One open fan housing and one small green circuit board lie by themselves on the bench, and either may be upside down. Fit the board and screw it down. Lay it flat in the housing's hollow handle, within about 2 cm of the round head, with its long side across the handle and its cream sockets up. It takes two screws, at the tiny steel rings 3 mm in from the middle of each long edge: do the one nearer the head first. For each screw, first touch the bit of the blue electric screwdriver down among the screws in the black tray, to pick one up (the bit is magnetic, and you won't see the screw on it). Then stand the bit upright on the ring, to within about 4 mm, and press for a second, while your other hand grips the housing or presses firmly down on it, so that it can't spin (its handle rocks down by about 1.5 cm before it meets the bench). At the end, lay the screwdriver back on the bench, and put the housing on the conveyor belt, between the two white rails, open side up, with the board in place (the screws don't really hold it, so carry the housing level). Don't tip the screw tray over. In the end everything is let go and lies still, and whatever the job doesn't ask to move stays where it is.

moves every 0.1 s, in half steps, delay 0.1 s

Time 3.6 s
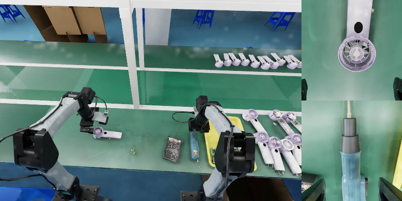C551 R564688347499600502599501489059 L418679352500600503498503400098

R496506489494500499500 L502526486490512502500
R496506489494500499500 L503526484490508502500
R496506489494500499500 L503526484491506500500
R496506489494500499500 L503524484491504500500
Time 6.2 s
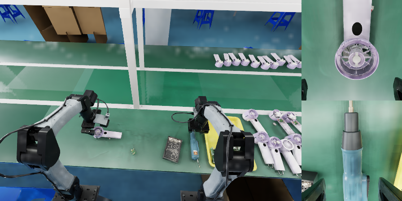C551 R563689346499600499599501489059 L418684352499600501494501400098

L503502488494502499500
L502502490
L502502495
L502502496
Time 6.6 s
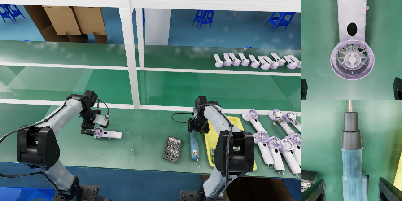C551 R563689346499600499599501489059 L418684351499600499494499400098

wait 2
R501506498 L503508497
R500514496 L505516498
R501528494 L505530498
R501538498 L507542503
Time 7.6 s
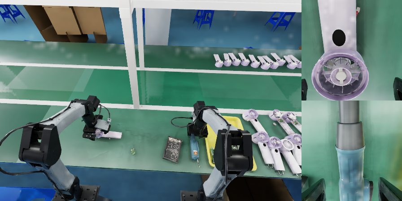C551 R563697342499600495599500489059 L418693347498600495492495400098

R501520518509500500500 L505522519508498497500
R501518513506498501500 L504522517508498497500
R501514513 L504518515505498498500
R500514511 L503516514505498498500
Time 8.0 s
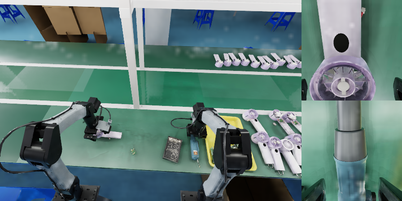C551 R563700343499600497599500489059 L418697348498600496492496400098

R500514509 L503516514505498498500
R500512509 L503514512505498498500
R500508509 L502512510
R500506509 L504508511505498498500
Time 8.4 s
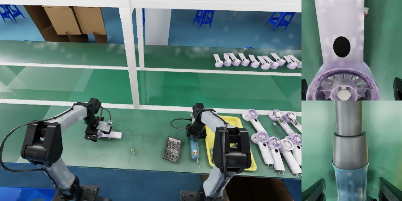C551 R563702344499600497599500489059 L418699349498600497492497400098

R499504506 L504506511
R499504506 L504504511
R499502506 L502502510
R499502506 L502502510
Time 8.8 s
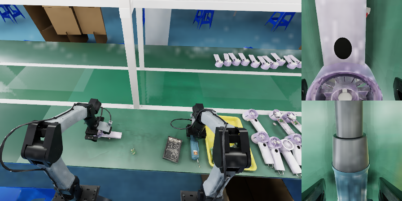C551 R563702344499600497599500489059 L418699349499600497492497400098

R499502506 L503502508
R499500506 L503502508
R499502506 L503502508
R499500506 L503502508
R499502506 L503502508
R499502506 L503502508
R499500506 L502502505
R499500506
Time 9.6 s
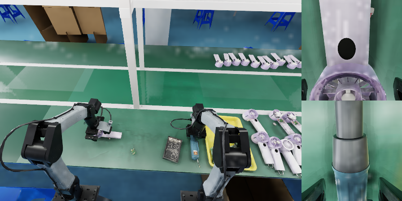C551 R563702344499600497599500489059 L419699350499600499492499400098

R499500506
R499500506
R499502506
R499500506504500500460 L502500501501498498460
R500500504502500501460 L500500500500498500460
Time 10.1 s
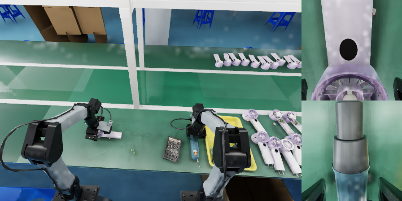C551 R563702344499600498599500490041 L419699350499600499492499400080

R499500502502500501460 L500500500500498500460
R499500502502500501471 L500500500500500500469
R499500502502500501471 L500500500500500500470
R499500502502502501471 L500500500500500500470
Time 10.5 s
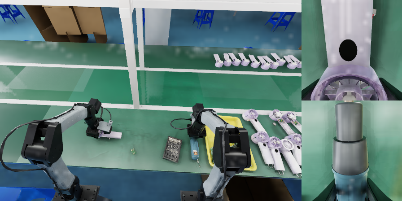C551 R563702344500600498600500490030 L419700350499600499493499400063

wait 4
R499488502 L500488500
R499478502 L500476500
R499452502 L500450500
R499426502 L500422500
R498406504502510501490 L503404503501498494490
R498394505504518502490 L504396500499496488490
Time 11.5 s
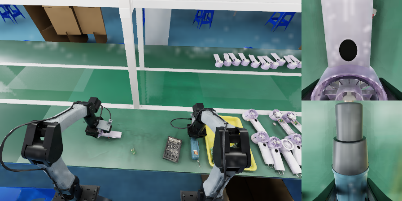C551 R563699345500600497599500490030 L419694351499600498493498400063

R496402505502530501490 L514404489493492477490
R493414501502540501490 L520414480486488468490
R488430503500548500490 L532426472481484459490
R484438506500554500490 L544432469478484455490
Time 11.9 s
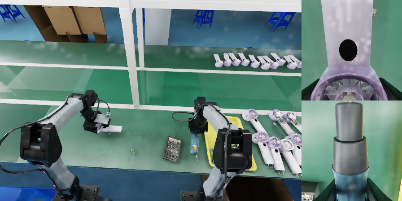C551 R563690348499600499596500474030 L422683351512599494496495400063

R479442517500556500490 L563442466477484453490
R479450523500558500490 L574448465474484449490
R476460529497558501490 L584452463474482449490
R476466529497558501490 L592452464474482449490
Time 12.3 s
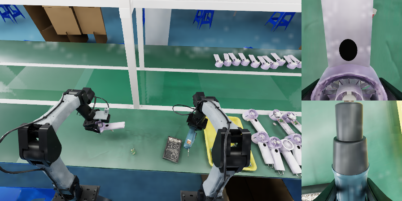C551 R560685353499600500586501450030 L431677347534593486501484401063

R474466530497556501490 L600450467476480450490
R473466532497556501490 L605452465476482450490
R480468522497544501490 L581460470480484461490
R480470522499542502490 L578462471480484461490
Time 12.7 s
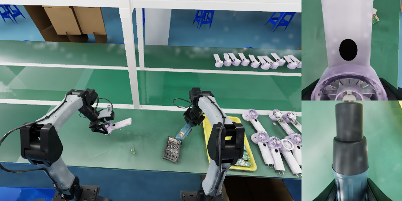C551 R557684359499600500571500430030 L444673342553582479504472404063

R480472522497544501490 L583460475484484458490
R479472519499536502490 L573460482490486463490
R476474525500540500490 L581456479491486461490
R476474525499542502490 L584450482492482457490
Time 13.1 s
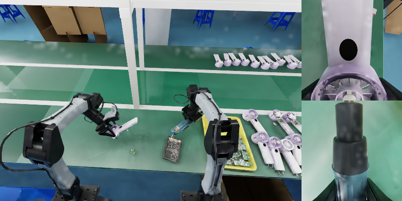C551 R555684363500600498557499418030 L454673338566571475506462408063

R479474523502536501490 L572452486494484463490
R478476525502540501490 L577450488492484457490
R476478525501544503490 L585448491492482453490
R480476522501536503490 L566454494495486461490
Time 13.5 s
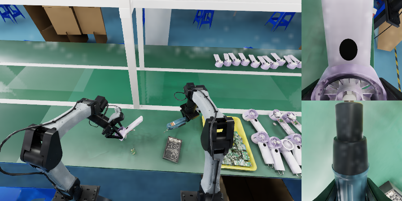C551 R553685368500600498540498408030 L465671334577558475507454412063

R480480522503540503490 L570450494495486456490
R479482519501544503490 L574446500495484452490
R475484522501550503490 L577448494491482446490
R474488526504554502490 L580442496490482443490
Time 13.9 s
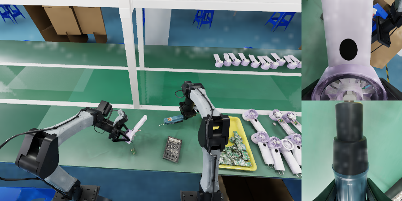C551 R551687373500600498521498402030 L475672330587543477506444418063

R479484513501540503490 L558436512499486452490
R483486508501540503490 L549428522502486451490
R487488510504542502490 L548424521504486445490
R488494508504538502490 L540428513505488448490
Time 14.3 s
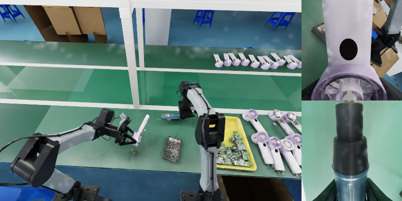C551 R550689374500600497500497400030 L481672329595526483504434425063

R488500508505530502490 L535426511508490451490
R488502508505520502490 L527432514510492456490
R489500506505514502490 L519438512511494465490
R490494507505508502490 L512438512515496471490
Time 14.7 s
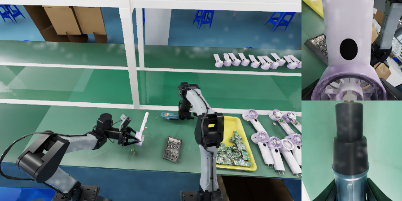C551 R549692374500600496488496401030 L485670329599511487498429429063

R490496509505504502490 L509440510519496478490
R489498506505502502490 L506452507519496482490
R489498504 L505466504515496487490
R489496504 L504474506513496490490
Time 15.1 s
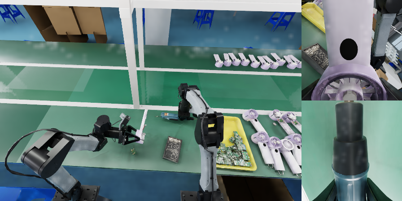C551 R549695375500600497486497401030 L486665329599504487494431428063

R490488507 L503476508515496491490
R490484509505500502490 L503476508514496493490
R490484507 L503478508514496493490
R489482504 L501480507514496493490
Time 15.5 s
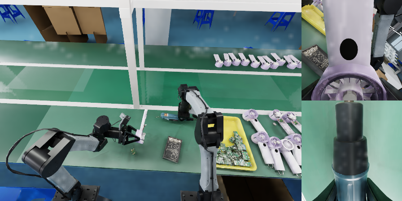C551 R549696375500600497485497401030 L486665329599504487493431428063

R490482502 L501480507514496493490
R489482504 L501480507514496493490
R489482504 L503480508514496493490
R489482504 L503480508511496494490
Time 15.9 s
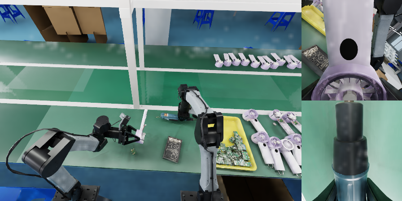C551 R549696375500600497485497401030 L486664329599503487493432427063

R492482503 L503482508511496494490
R490482502 L501484507509496495490
R492482503 L503484508511496496490
R492482503 L501486507509496495490
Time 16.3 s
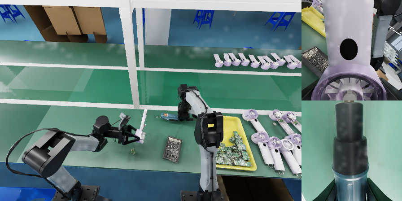C551 R549696375500600497485497401030 L486664329599503487493433426063

R492482503 L501486507509496495490
R494482504 L501486507509496495490
R492482503 L501488507508496497490
R494482504 L501488507508496497490
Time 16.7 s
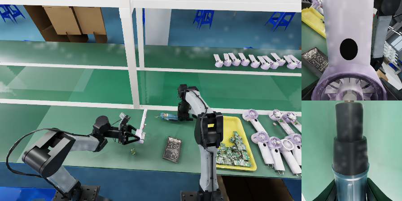C551 R549696375500600497485497401030 L486664329599502487492433426063

R494482504 L501490507508496497490
R496482505 L501490507508498497490
R496482505 L502490505508498497490
R496482505 L502490505508498497490
R496482505 L501490507508496497490
R496482505 L501490507508496497490
R496482505 L501490507508496497490
R497484503 L502490505508498497490
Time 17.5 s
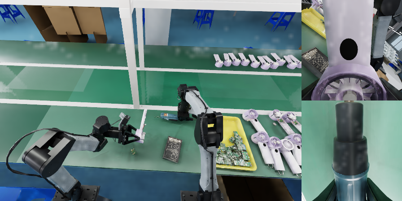C551 R549695375500600498485498401030 L486664329599502488492433426063

R497488501 L502490505508498497490
R498490499 L502490505507498499490
R498492499 L500492504505498498490
R500492500 L500492504505498498490
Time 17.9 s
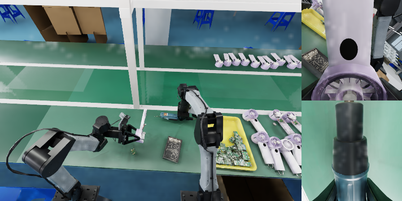C551 R548695375500600498486498401030 L486663330599502488492434425063

R499492502 L500492504505498498490
R499490502 L500492504505498498490
R499492502 L500492504505498498490
R499492502 L500492504505498498490
R499492502 L501492503
R499492502 L501494503
R499492502 L501494503
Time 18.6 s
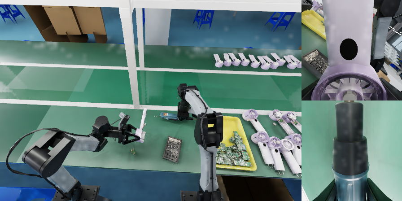C551 R548695375500600498486498401030 L486663330599502489493435425063

R499492502 L502494501
R500492500 L500494500
R500492500 L500496500
R500494500 L500494500
R500494500 L500496500
R500494500 L500496500
R500498500 L500496500
R500502500 L500496500
R500512500 L500496500
R499524502 L500496500
R500532500 L500496500
R498536499 L500496500
R500534500 L500496500
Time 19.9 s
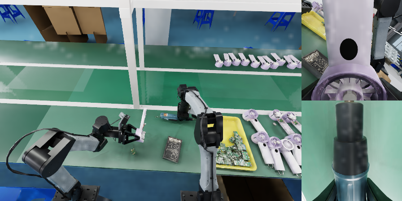C551 R548697375500600498486498401030 L486663330599502489493435424063

R499532502 L500496500
R499528502 L500496500
R500526500 L502496501
R501522498502500501531 L502496501
